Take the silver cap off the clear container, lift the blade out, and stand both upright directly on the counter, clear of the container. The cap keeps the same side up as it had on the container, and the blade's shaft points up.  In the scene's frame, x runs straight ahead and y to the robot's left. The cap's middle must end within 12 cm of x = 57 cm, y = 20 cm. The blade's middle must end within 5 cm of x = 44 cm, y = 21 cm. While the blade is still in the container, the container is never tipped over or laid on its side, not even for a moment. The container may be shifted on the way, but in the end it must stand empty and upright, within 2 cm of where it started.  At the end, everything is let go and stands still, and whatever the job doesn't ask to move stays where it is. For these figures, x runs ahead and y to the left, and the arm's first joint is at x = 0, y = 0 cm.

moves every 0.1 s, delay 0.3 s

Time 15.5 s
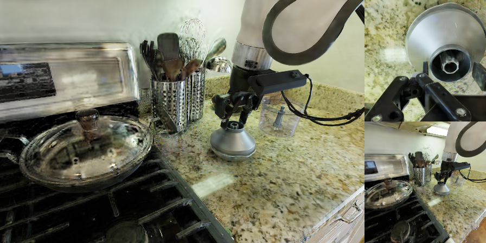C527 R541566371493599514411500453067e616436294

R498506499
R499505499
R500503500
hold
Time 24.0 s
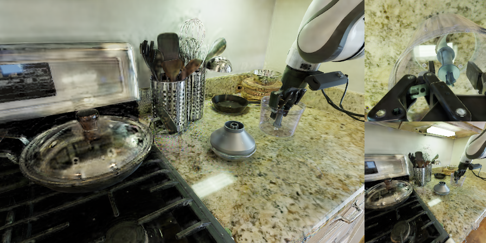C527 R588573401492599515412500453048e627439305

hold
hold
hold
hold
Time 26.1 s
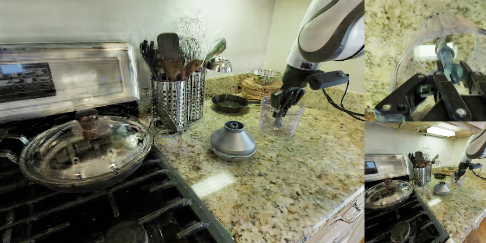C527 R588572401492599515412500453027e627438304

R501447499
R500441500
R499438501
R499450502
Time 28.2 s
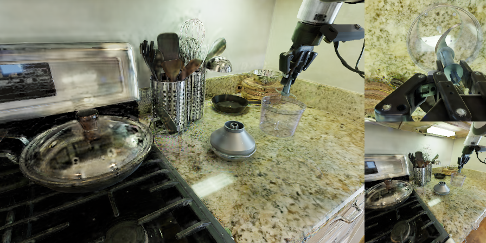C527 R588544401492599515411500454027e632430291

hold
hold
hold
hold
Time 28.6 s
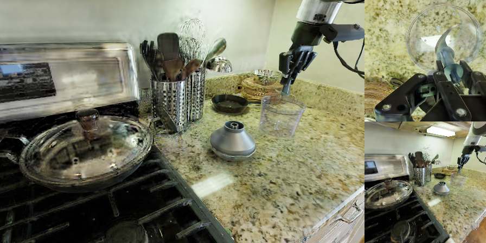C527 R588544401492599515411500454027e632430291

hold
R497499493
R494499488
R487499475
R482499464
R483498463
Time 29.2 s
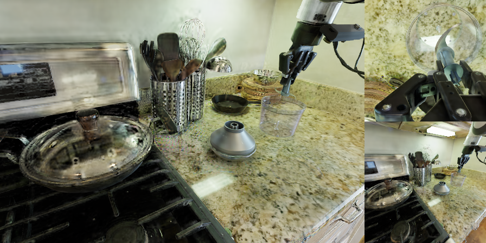C527 R587544401492599515412500453027e632430290

R482497459
R482497457
R481497454502502500490
R486497464503502500490
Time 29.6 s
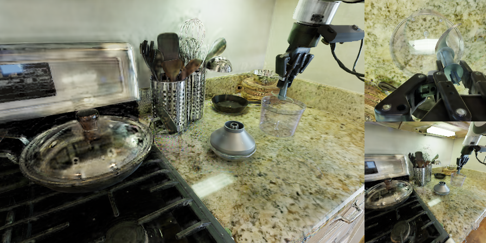C527 R582544394492599513413499451027e632429287

R486498464503502500490
R485499463503503500490
R482500459503503500490
R486500467504503500490
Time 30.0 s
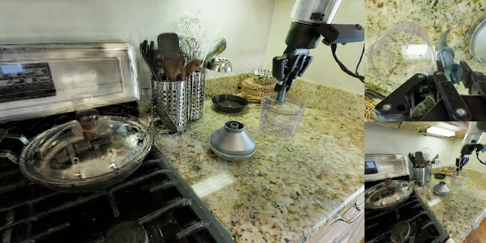C527 R575544383492599512413498451027e632427281

R485501466504502500490
R485503465504502500490
R483505461504502500490
R487504469504502500490
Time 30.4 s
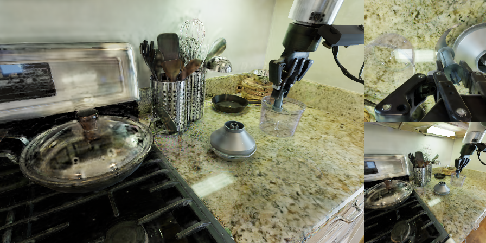C527 R569544372492599511413498451027e632426276

R486505468504502500490
R486507467504502500490
R483510463504502500490
R487508471504502500490
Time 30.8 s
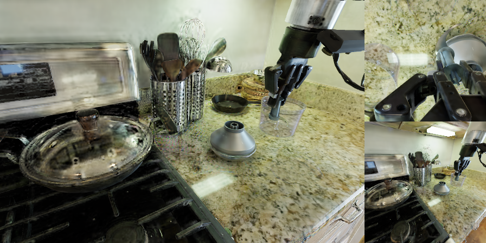C527 R563546362492599511413498451027e632425272

R486509470504502500490
R485511469504503501490
R483514465504502501490
R487511472504502501490
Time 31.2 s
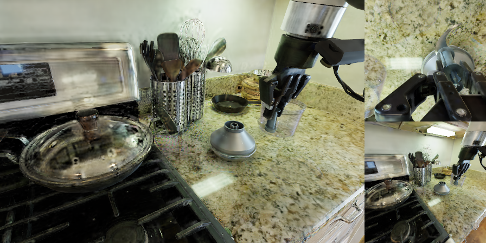C527 R558549352492599511413499451027e632425270

R487516473504502501490
R486521474503502501490
R484526472503502501490
R485533475
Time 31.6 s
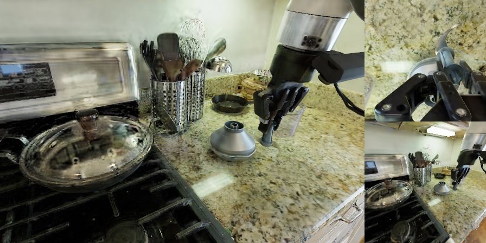C527 R553553344492599512413499452027e631425269

R487536481
R489535486
R491531490
R492526493
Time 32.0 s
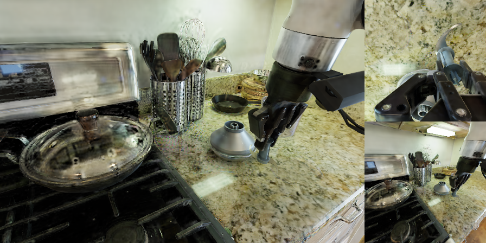C527 R549560335493599514412501452027e628425270

R493522495
R494518497
R495515499
R495513499
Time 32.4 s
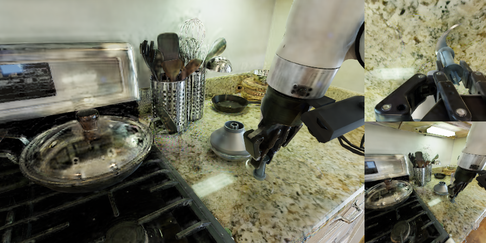C527 R548568332493599514412501452027e624427276

R495513499
R494512499
R494512499
R493509499
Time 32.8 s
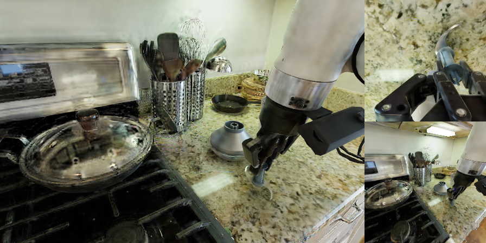C527 R548572332493599514412501452027e623428280

R493506499
R493504499
R494503499
R494502499
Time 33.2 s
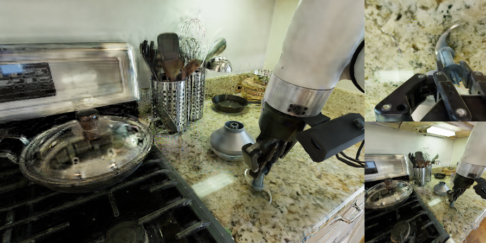C527 R548575332493599514412501452027e622429282

R494502499
R495502498
R497502499
hold
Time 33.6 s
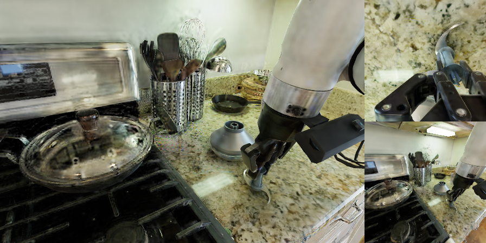C527 R547575332493599514412500453027e621429282

hold
hold
hold
hold
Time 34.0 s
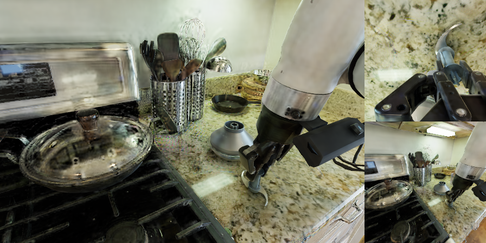C527 R546576332492599515412500453027e621430282

R500500500500500500534
R501500500500500500534
R501500500500500500534
R501500500500500500525
R501500500500500500517
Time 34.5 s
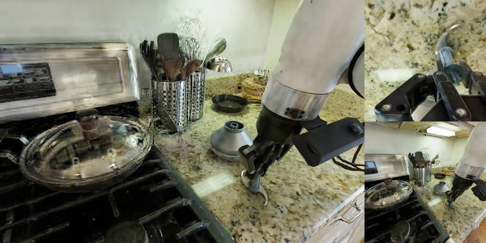C527 R546576332492599515412500453027e621430283

R501500500500500500507
hold
hold
hold
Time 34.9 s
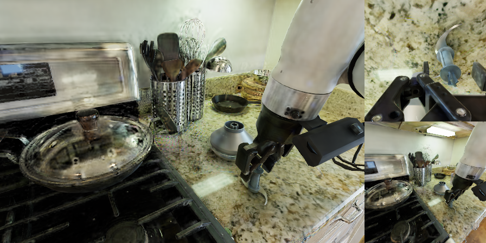C527 R546576332492599515412500453061e621430282

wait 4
R501495499
R500490499
R501477500
R501464499
R503450499
R505440498
R507438497501498498500
R507440495500498498500
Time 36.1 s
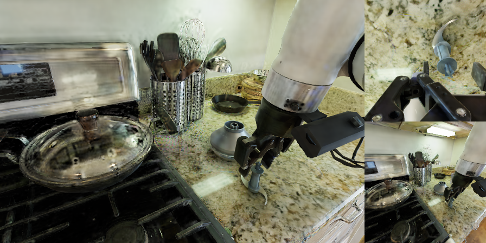C527 R545571333490598515411498454061e622428279

R507452494500498498500
R505464492499498498500
R503479491498498498500
R502489491498498498500
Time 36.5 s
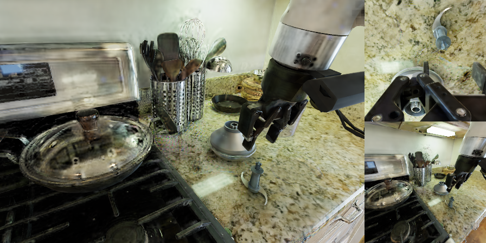C527 R545555334490598516411499455061e629425268

R501495491498498499500
R500497492498498499500
R500497492498498499500
R500497492498498499500
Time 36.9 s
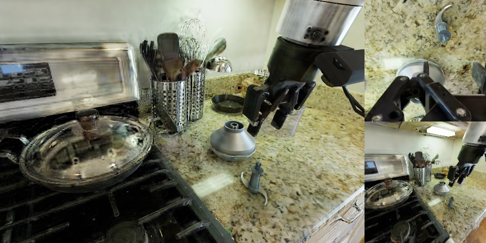C527 R546549334491598517411500455061e633424262

R500497493
R500496495
R500497498
R500498500
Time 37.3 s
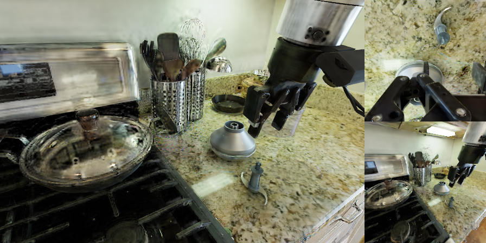C527 R547549333491598516411500454061e633424262

hold
hold
hold
hold
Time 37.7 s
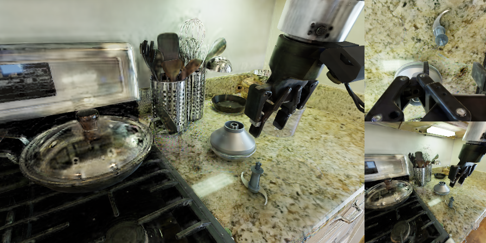C527 R547548332492598515412500453061e633424261

hold
hold
hold
hold
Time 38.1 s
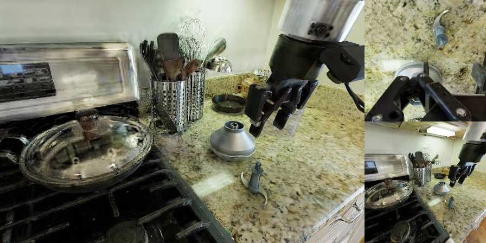C527 R547548332492598515412500453061e633424261

hold
hold
hold
hold
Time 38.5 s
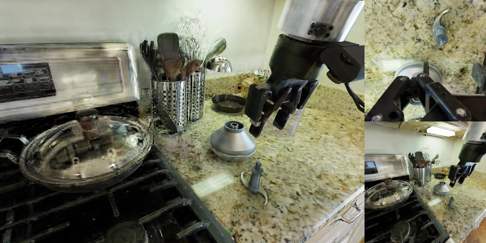C527 R547548332492598515412500453061e633424261

hold
hold
hold
hold
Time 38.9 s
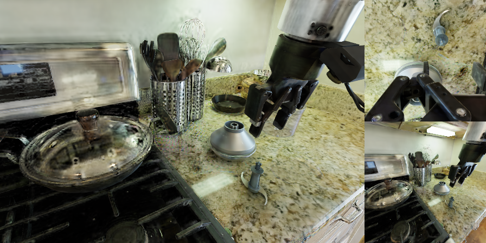C527 R547548332492598515412500453061e633424261

done
